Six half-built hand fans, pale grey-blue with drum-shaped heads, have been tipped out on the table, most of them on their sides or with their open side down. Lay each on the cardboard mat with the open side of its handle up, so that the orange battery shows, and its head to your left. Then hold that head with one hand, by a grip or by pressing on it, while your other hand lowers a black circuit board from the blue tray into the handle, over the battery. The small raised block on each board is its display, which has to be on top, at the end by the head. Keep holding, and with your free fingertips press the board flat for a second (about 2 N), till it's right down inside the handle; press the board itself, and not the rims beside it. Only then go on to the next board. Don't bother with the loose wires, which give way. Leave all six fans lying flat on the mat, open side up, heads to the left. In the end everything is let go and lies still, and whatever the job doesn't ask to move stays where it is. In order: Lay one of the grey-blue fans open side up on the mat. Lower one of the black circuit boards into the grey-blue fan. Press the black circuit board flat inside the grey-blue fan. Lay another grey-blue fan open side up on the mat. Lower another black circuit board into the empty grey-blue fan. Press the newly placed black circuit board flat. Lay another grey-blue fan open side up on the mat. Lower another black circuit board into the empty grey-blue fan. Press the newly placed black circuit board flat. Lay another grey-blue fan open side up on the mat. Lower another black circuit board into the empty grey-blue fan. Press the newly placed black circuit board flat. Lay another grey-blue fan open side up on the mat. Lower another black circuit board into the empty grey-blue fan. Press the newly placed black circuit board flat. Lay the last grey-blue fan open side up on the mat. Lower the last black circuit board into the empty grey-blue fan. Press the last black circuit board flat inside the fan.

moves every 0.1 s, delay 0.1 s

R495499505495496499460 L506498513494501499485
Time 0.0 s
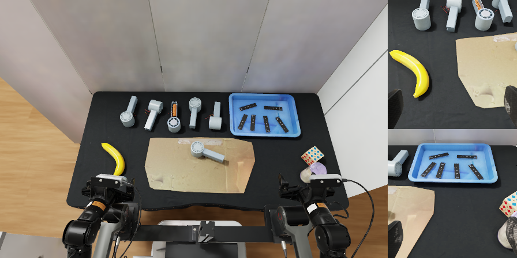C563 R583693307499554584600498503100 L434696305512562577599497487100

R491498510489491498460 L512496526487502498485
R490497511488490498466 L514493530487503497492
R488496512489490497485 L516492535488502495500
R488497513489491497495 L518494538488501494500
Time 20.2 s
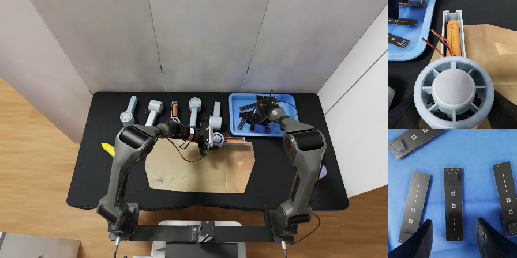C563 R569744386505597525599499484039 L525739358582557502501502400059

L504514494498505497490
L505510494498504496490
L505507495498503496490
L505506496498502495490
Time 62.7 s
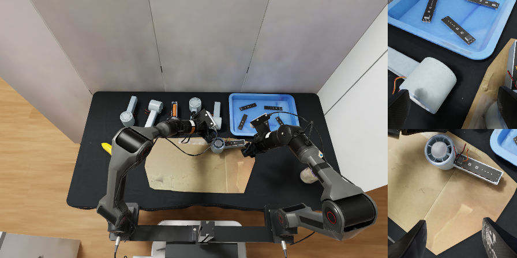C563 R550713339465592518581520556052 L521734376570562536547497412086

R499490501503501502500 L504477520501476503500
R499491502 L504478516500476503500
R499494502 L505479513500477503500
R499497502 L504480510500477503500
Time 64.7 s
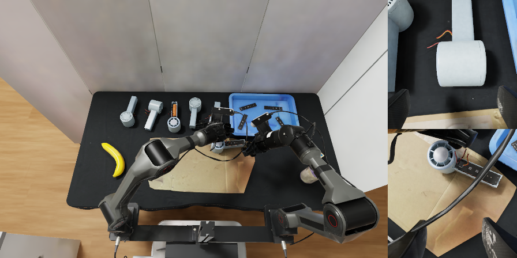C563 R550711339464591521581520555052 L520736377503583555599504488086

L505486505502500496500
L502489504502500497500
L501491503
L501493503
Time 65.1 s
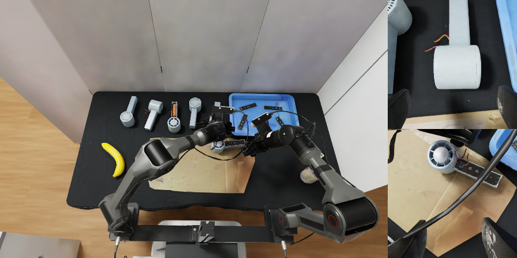C563 R550711339464591521581520556052 L522734377505583556599502489086

L501496502
hold
hold
hold
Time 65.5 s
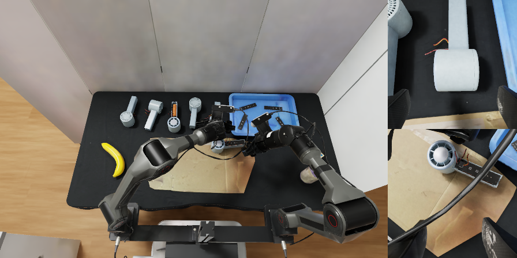C563 R550711339464591521581520556052 L522733378506582556599500489086

hold
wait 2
L501512509
L504523517
L505532522500501501500
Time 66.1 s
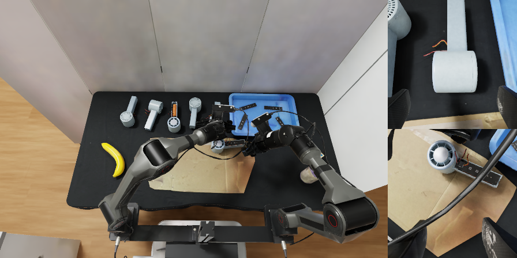C563 R550711339464591521581520556052 L523733379507582557599499489086

L503538522
L502536518
L502531515
L502521510
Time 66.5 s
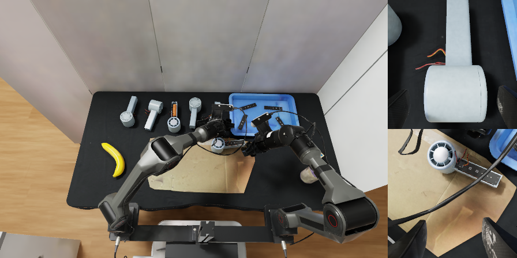C563 R550711339464591521581520556052 L523743386506582557600499490086

L503514506
L502509502
L501507501
L501506500
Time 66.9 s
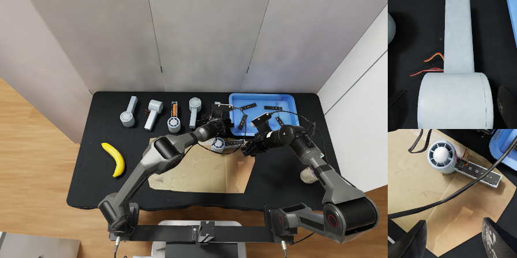C563 R550711339464591521581520556052 L524746388507582557599499490086

L500506500
L500507500
L500507499
L500506499500501501460
L500503500500500501460
L500501500500500500460
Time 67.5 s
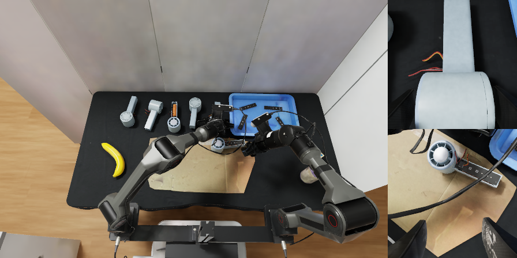C563 R550711339464591521581520556052 L524747388506582557599500489073

L500501499500500500460
L500501499500500500460
L500501499500500500460
L500499499
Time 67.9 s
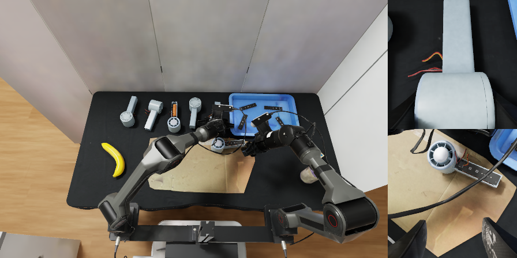C563 R550711339464591521581520556052 L524747388506582557599500489056

L500498499
R499501499 L500489499
R498501499499499500500 L499480499
R491504494498495501500 L499474499
R485506489496491503500 L500468499
R475510482493485505500 L502466503502500497490
R467515475491480507500 L504466506503501495490
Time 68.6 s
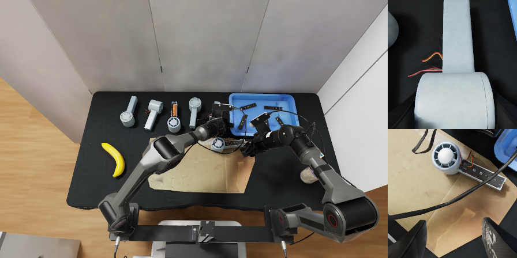C563 R548711338461590519578521559052 L523744387505583556599502488056

R467515472490480507500 L507458511506504493490
R470514472490481507500 L508450515508506490490
R475512474491484506500 L510447516509507489490
R477511475491485506500 L507445516510507489490
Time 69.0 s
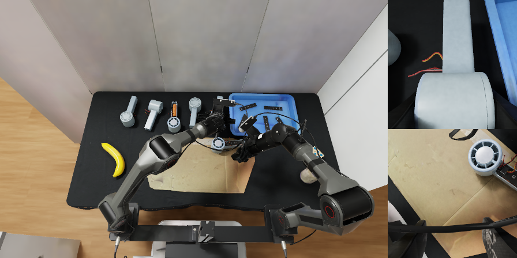C563 R538713333451587505562531572052 L525735390512580559599498483056

R478510476491485506500 L505446514511508490490
R478510476491485506500 L504445513511508490490
R484508480493489504500 L504455510509506492490
R486507482493491504500 L503453509510507493490
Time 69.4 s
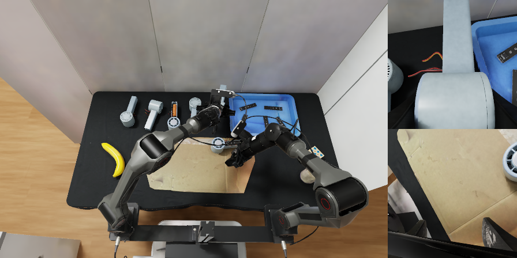C563 R532715328446584492549539578052 L526722395523572565597491476056

R486506483494491504500 L501450508512508494490
R485506482493490504500 L499444509514510493490
R489505485494493503500 L501453507511508494490
R494504489495495502500 L498451506512508495490
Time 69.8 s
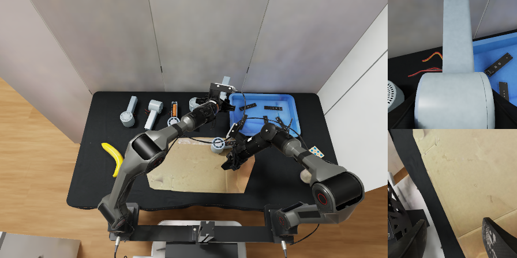C563 R528716324443581485541544580052 L526711397533565569593489466056

R497503492496497501500 L495449504514509496490
R498503492496497500500 L494449503514510496490
R498503493496498500500 L492444500517513497490
R498503493497498500500 L490442497519514499490
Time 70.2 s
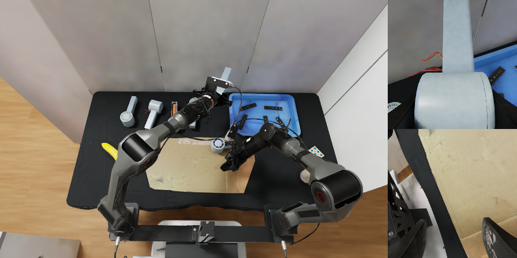C563 R527716323442580482539546580052 L524700399540556573590492456056

R498502495 L487450492520515502490
R499502496 L486457489520516504490
R500501497 L485471485519516508490
R500501498 L486481482518516510490
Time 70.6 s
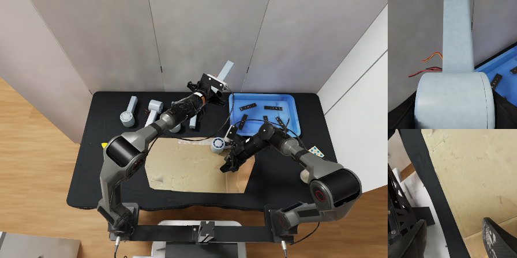C563 R526716322442579480537547580052 L519689397550545574581506442056

L487493479516516512490
L488501476515516513490
L489508474513516513490
L490513473512515513490
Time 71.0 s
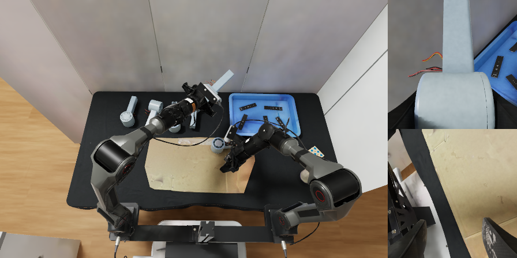C563 R526716322442579480537547580052 L514691392555544571568525431056

L494505481508510507490
L495506481507510507490
L494509479507510507490
L495507480507510507490
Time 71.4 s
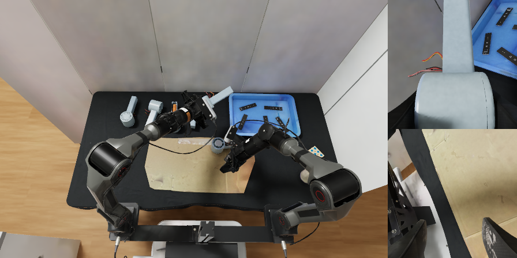C563 R526717322442579480537547580052 L511701383559548565550541424056

L495511479506511508490
L495513477505511507490
L496511478505511506490
L496513476506512507490
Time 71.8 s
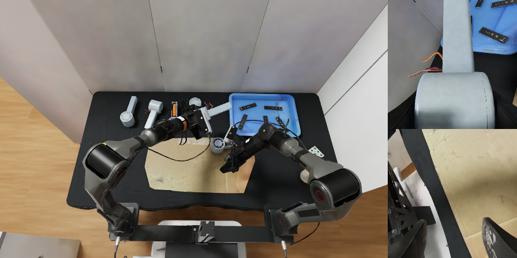C563 R526717322442579480537547580052 L508709375560554559534549420056

L496514474506512507490
L497511476506512506490
L497512475505512506490
L497513473505513506490
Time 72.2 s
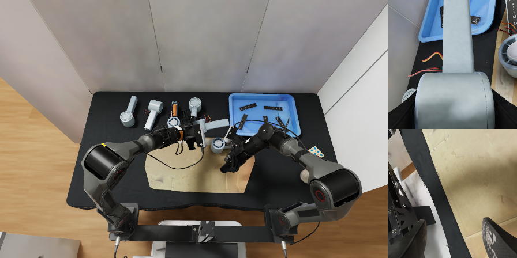C563 R526717322442579480537547580052 L506718366561559552516555418056

L498510475505512505490
L499511472506514505490
L500511469507516505490
L502506473506514504490
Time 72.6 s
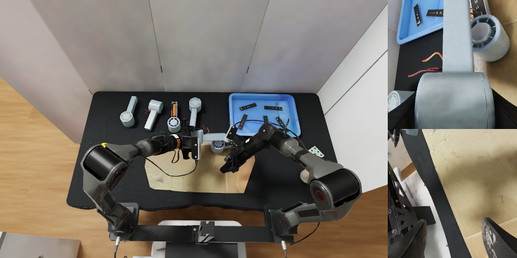C563 R526717322442579480537547580052 L503726357562564545499559419056

L503506470507515504490
L503506467508518503490
L504501475506514501490
L505499475507514500490
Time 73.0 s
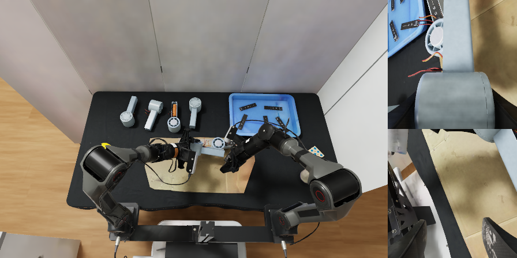C563 R526717322442579480537547580052 L502731347564567537479562424056

L508497472509516500490
L510494468512520499490
L512491469514520497490
L515484475515518494490
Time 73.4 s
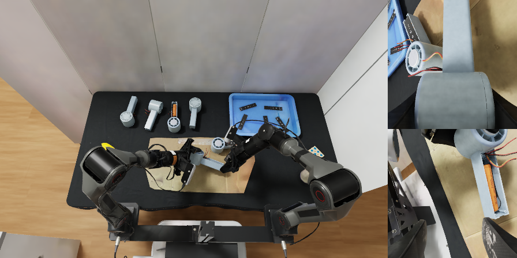C563 R526717322442579480537547580052 L503733337569566530462567436056

L516480480515516493490
L514480487512512493490
L513480491510508493490
L511481493508506493490
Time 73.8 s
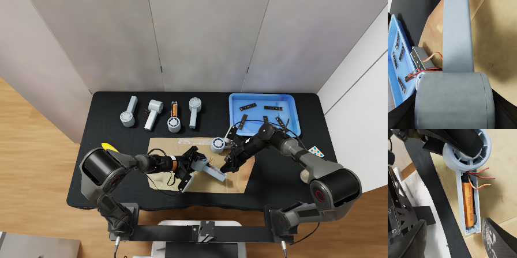C563 R526717322442579480537547580052 L507730331576560525455576454056

L510482494507505493490
L509483496506504493490
L509483496505503493490
L507485497504502494490
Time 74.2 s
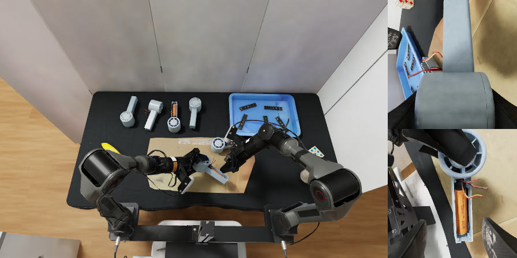C563 R526717322442579480537547580052 L509728329580556524454581463056

L507485498504502494490
L507485498504502494490
L506486498503501495490
L505488499502500495490
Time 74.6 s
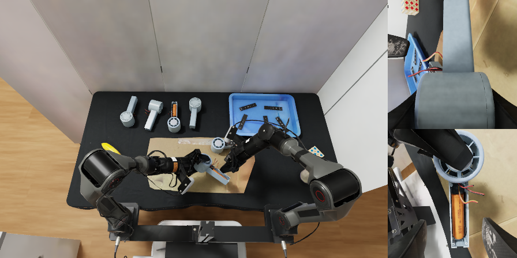C563 R526717322442579480537547580052 L510726328582553523455583468056

L503489500501499496490
L503490500500499496490
L503491500500499496490
L503491500500499496490
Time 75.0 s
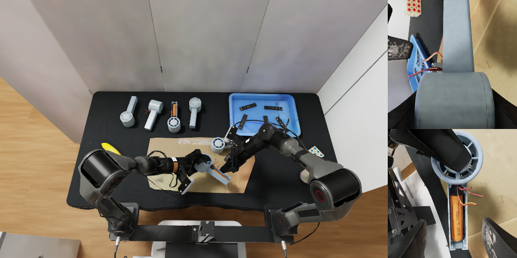C563 R526717322442579480537547580052 L511725328582552523456584469056

L502492500500499497490
L502494500
L501497500
hold
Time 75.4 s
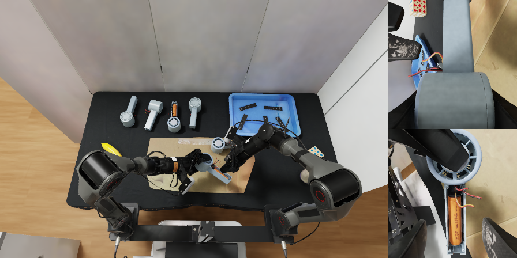C563 R526717322442579480537547580052 L511723328583550524458585469056

hold
hold
R491512498
R482524496501501500500
R484523497
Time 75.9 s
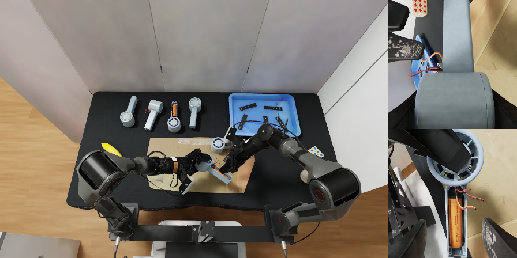C563 R525718321443579479537548580052 L511723328583550524458585469056

R485522499
R485520498
R486518497
R489514498
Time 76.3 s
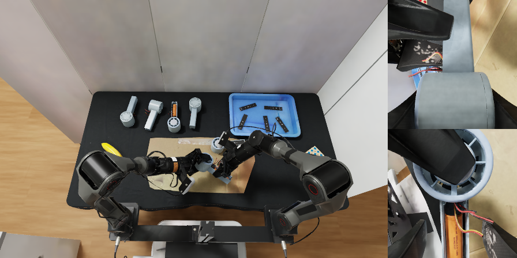C563 R519726320443579480538547580052 L511723328583550524458585469056

R494508500
R498504501
hold
hold
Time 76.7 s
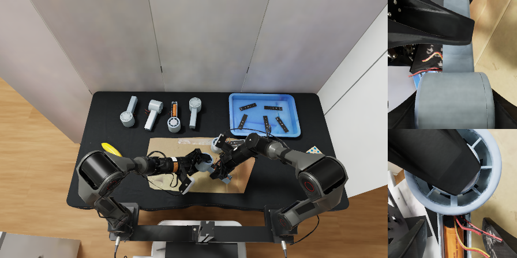C563 R517729319442579481538547580052 L511723328583550524458585469056

R500500500500500500460
R500500501500500500460
R500500501500500500462
R500500500500500500475
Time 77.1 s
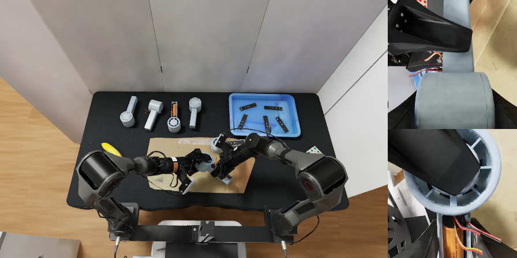C563 R517729319442579481538547580026 L511723328583550524458585469056

R500500500500500500475
R500500500500500500475
L500501500500500500530
L500500500500500500530
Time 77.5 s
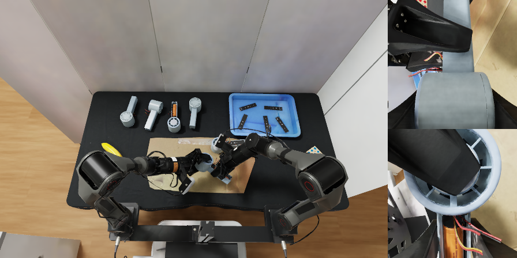C563 R517729319442579481538547580026 L511723328584550524458585469058

L500501500500500500525
L499502500500500501506
L499503500
L499503500
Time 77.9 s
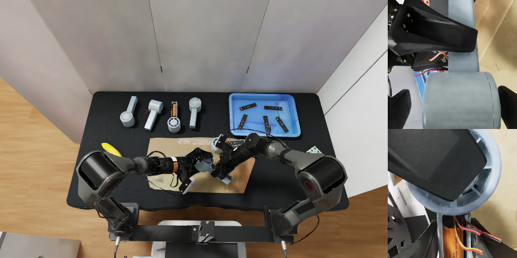C563 R518729319443580481538547580026 L512722328584549524459586469084

L499503500
L497502500
L495500499
R500499501 L485494496
R501499500 L475489493
R506501499504497498490 L467488491
R510503498507494495490 L465488490
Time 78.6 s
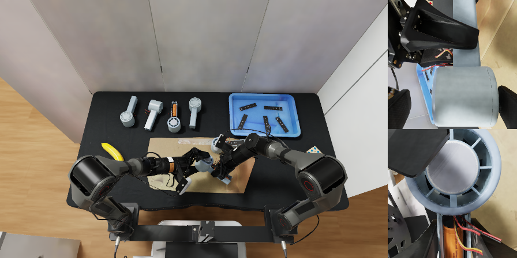C563 R518729319443580481538547580026 L507719327585547524460587470084

R516505497512491492490 L474493492499500502493
R520507496515488489490 L483498494499500502493
R522508496516487488490 L492502497499500502495
R521509497516487488490 L495503499
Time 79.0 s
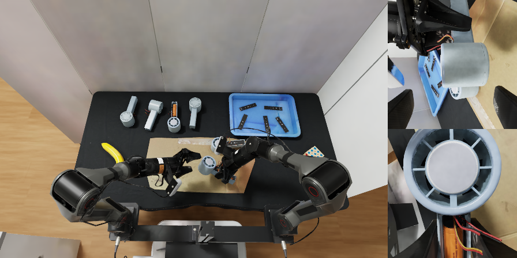C563 R521731318450585484533536587026 L500715325585548524460587470079

R520510499516487488490 L496503500
R519510500516486488490 L497503500
R520512501516486488490 L497503500
R520514502515485488490 L497503500
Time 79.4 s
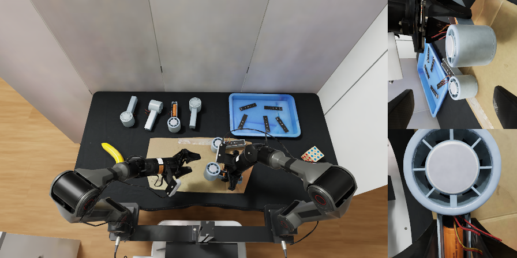C563 R529735316466594492519515597026 L500715324585548523459586470078

R518519502512487489490 L498502500
R516522503510488491490
R510527503506493494490
R505531503503496497490
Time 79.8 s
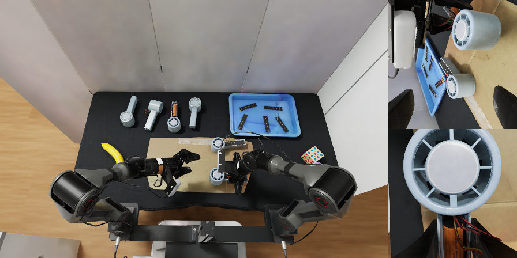C563 R535740316477597499505502600026 L499716324584549524459586469078

R501528503 L500500500498499500500
R499523503 L500501499496498499500
R499515503 L499501497491495498500
R500510502 L499502496487492497500
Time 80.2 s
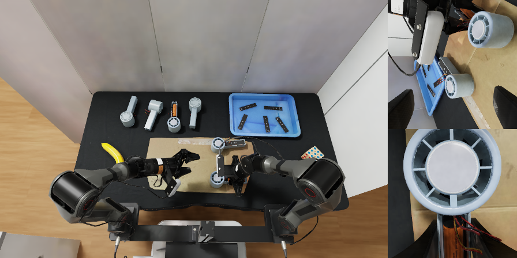C563 R536748316479598499502501600026 L499716324584549524459585466078

R501506502 L500503495482489495500
R501505501 L501503495480488495500
R501504501501501499529 L504504495478488494500
R501504501500501499529 L505505495478489494500
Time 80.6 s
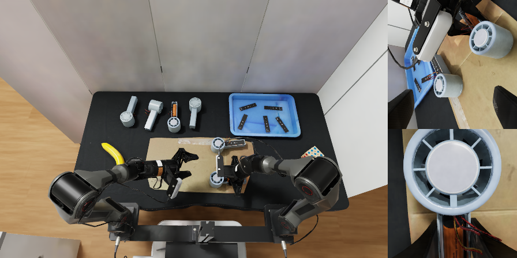C563 R535749316478598500501500600028 L499717323583551524468578447078

R502503501500501499524 L508506495477490495500
R502504500500501499505 L510509494476491495500
R502501500 L513510495476491495500
R502499500 L516510497476492495500
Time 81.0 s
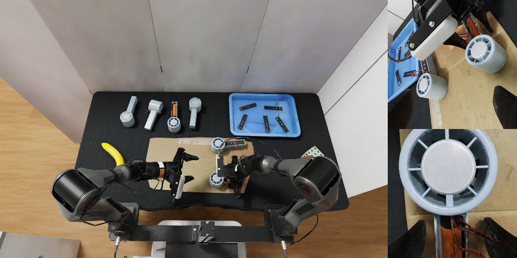C563 R535750317478598501502500600053 L500719321583552521478564426078

R502488499 L521508498476492495500
R502478498 L524508498476493495500
R503466499 L527510497476494495500
R503459501 L529512497476495495500
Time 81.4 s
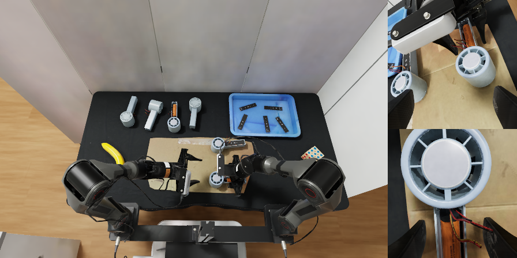C563 R536747317479598501503499600053 L505723320582555514488542410078

R510461511501505500485 L532513497476496495500
R517466521501510501485 L535515497475496496500
R523476530501514501492 L531513497479497496500
R524483535502514501500 L527512496483498497500
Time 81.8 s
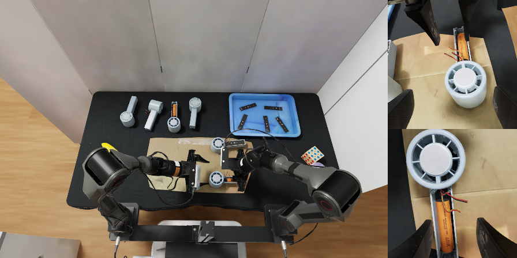C563 R538737319479598502508500600040 L513728319583555506494520402078

R525487537503514500500 L523511495487500498500
R518490526503509500500 L518506496491501498500
R519492526502509499500 L512503497495501498500
R522494529501511499500 L509501497497502498500
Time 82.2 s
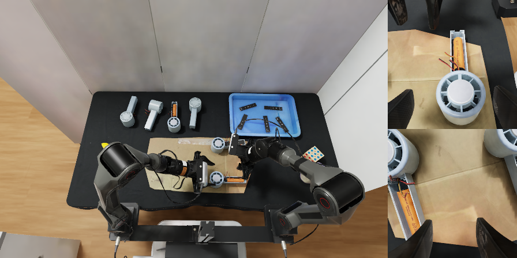C563 R545733330479597508524497597040 L519733318583555500497504400078

R526494535501513499500 L508501496498502498500
R520496525501509499500 L508500497498502498500
R521497525501509499500 L507499497
R525498527500510499500 L506498498
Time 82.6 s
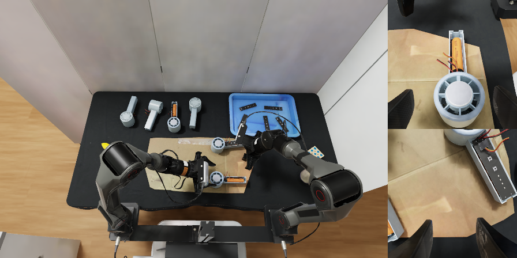C563 R553732340481597513537495593040 L520734318583555498497501400078

R530497533500512499500 L505498498
R522497524500509499500 L505498498
R523498523500508499500 L504499498
R526500524500510499500 L503499498
